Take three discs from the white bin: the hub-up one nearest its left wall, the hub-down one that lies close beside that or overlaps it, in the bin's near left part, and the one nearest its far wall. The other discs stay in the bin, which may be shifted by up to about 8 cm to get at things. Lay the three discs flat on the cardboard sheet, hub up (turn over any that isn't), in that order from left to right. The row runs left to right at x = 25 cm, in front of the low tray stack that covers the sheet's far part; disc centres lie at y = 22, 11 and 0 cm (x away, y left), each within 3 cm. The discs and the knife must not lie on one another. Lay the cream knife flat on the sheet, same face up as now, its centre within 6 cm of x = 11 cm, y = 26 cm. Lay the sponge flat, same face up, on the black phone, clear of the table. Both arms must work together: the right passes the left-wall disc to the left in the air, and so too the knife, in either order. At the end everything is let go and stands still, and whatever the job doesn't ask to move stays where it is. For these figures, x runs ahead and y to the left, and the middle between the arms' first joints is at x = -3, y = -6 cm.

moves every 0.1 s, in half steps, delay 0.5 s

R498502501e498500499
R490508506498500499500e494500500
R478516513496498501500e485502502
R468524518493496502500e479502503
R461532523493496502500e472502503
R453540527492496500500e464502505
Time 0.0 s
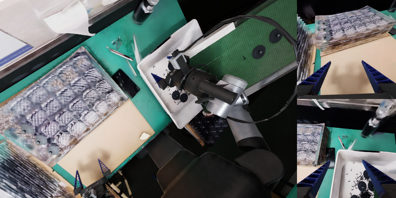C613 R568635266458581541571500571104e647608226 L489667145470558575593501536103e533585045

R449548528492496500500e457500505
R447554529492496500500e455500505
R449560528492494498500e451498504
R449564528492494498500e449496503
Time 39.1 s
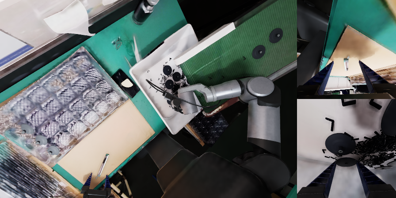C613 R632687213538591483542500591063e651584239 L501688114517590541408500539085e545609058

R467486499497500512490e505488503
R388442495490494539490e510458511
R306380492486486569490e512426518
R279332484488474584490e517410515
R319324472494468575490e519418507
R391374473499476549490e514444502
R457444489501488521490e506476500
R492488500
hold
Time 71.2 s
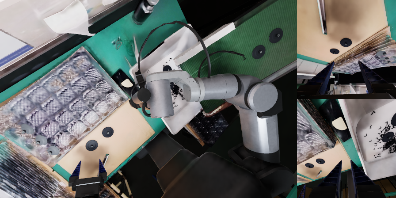C613 R556655225509598485596495527029e609566239 L493660154505590544401500511081e526617071

R504500501
hold
hold
hold
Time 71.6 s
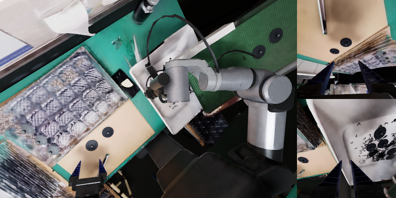C613 R571655234511598487590495544029e621565243 L493660154505590544401500511081e526617071

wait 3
R501502502500498500500e500502500
R506508508500492500500e500504500
R513516512502484499500e500504500
R522524518503476497500e500506500
R527530522503466497500e502508501
R532534527503460497500e502510501
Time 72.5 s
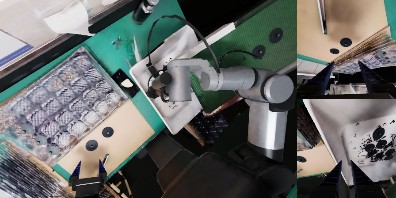C613 R573655235512598487589495545029e622565244 L493660154505590544401500511081e526617071

R538538529503456495500e504512499
R541540532504452493500e504512499
R543540532502446492500e504514499
R545540533501442490500e504514499
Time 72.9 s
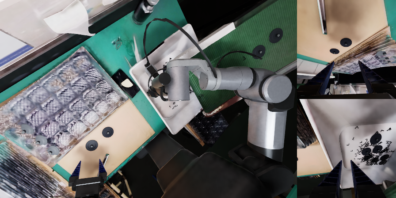C613 R576659238514599491582494558029e623566244 L493660154505590544401500511081e526617071

R549540534499442487500e504514499
R549538534497440487500e504514499
R547536533496440484500e504514499
R546532531496442484500e504514499
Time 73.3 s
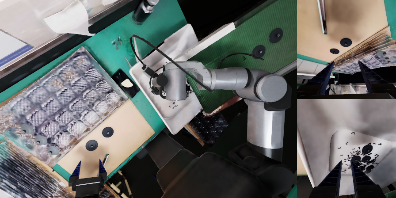C613 R583666246519598500557489582029e623568243 L493660154505590544401500511081e526617071

R542530530494444484500e504512499
R543528526494448484500e504512499
R539524525494452484500e504512499
R532520519494456484500e502510499
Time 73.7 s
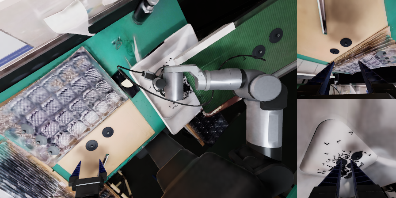C613 R593674254526596509515487598029e624571243 L493660154505590544401500511081e526617071

R526516517495462486500e502510499
R522514512495470488500e501508498
R517512507496478491500e501506498
R509508505497486495500e500504500
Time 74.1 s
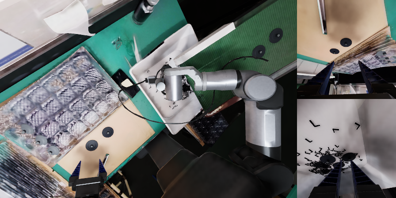C613 R600679260530594516478490597029e625573243 L493660154505590544401500511081e526617071

R504504499499494498500e500502500
hold
hold
hold
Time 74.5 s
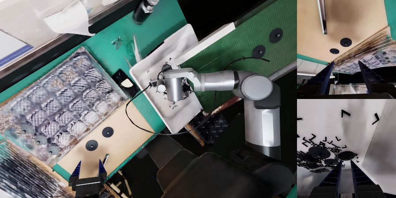C613 R606682264534591522451498587029e626575243 L493660154505590544401500511081e526617071

hold
hold
hold
hold
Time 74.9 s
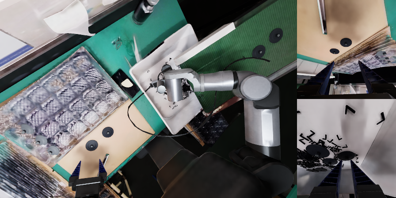C613 R607683264535591523446500584029e626576243 L493660154505590544401500511081e526617071

R501504502
R501508502
R503508505
R503508505e513518497
R503508505e515520498
R503510503
R501506504
R501506504
R499506504
R501508504
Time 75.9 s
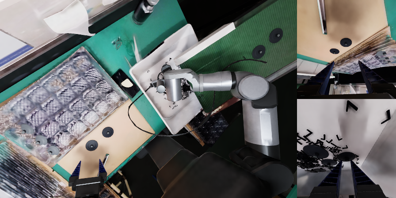C613 R608685265536591523445500584029e627578243 L493660154505590544401500511081e526617071

R499506504
R499502502500500500470
R499502502500500500470
R499502502500500500483e507508498
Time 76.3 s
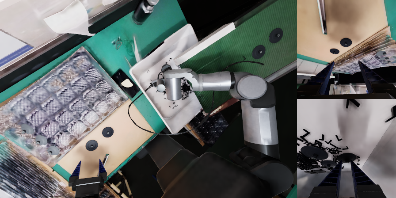C613 R608686265536591523446500584029e628579242 L493660154505590544401500511081e526617071

R500500500499500502490
R500500500498502501490
R500500500498502499490
hold
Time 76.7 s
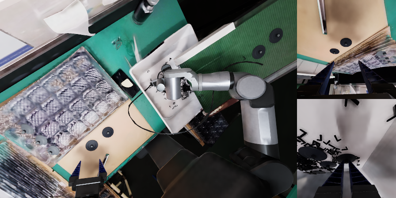C613 R608687266536591523446500584013e628580242 L493660154505590544401500511081e526617071

hold
hold
hold
R469468494499492504491e495482505
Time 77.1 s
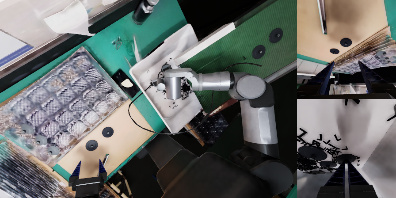C613 R609687266536591523446500584010e628581242 L493660154505590544401500511081e526617071

R413394479498476506490e482440512
R380332470500462506491e472408513
R401352474503464505490e478420506
R459430489503482503491e491462502
R494484498
R503498503
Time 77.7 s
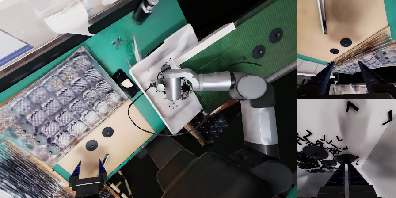C613 R605682264535591523443501582010e628578242 L493660154505590544401500511081e526617071

hold
hold
hold
hold
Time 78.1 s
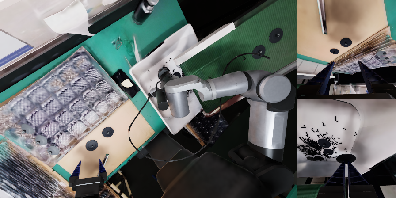C613 R590660260527591530429499570010e624566244 L493660154505590544401500511081e526617071

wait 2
R473496478498488501491e488502499
R409486422490452506491e463504492
R345470351482412514491e436508485
R332454306481394518491e425508480
R367446309487402517491e430508477
R422458365492434514491e453504483
R472480443496474507491e481500493
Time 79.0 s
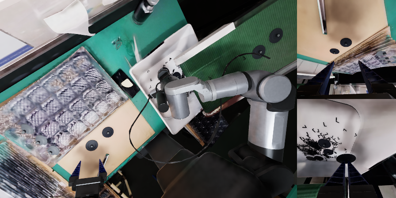C613 R586659256524592531423499564010e622566243 L493660154505590544401500511081e526617071

R493494488
R497498497
hold
hold
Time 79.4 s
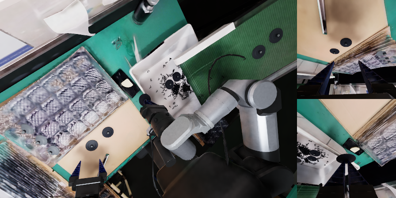C613 R557651222494596527400493504010e610568240 L493660154505590544401500511081e526617071

hold
hold
hold
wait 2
R493512496502494499491e491506495
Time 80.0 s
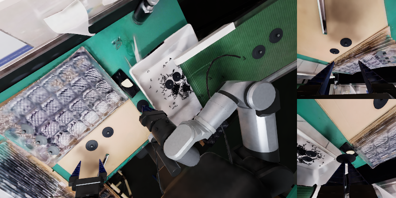C613 R555649218491596525400491497010e607568239 L493660154505590544401500511081e526617071

R478544482504482499491e473522485
R461582461507466498491e454540471
R453612442509452496491e439556457
R453626427511440497491e436562446
R460624419513434497491e442562439
R468608419515434500491e450554439
R477582430512444501491e463542447
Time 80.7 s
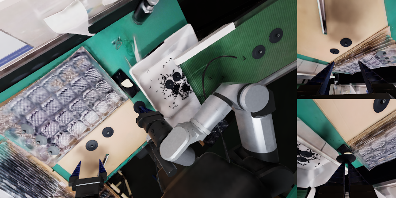C613 R550654215488596526401491487010e603571236 L493660154505590544401500511081e526617071

R492552454508464500491e478526465
R498522483504486501491e492512485
R502506499
hold
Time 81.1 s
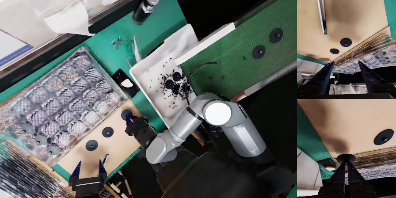C613 R539678199476593527416494445010e591582226 L493660154505590544401500511081e526617071

hold
hold
hold
hold
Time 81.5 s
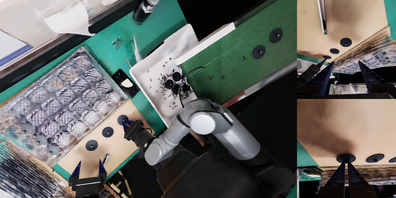C613 R537686191469592525430496429010e587587219 L493660154505590544401500511081e526617071

hold
hold
hold
R500502500500500500519
R500502500500500500519
R500500500500500500515
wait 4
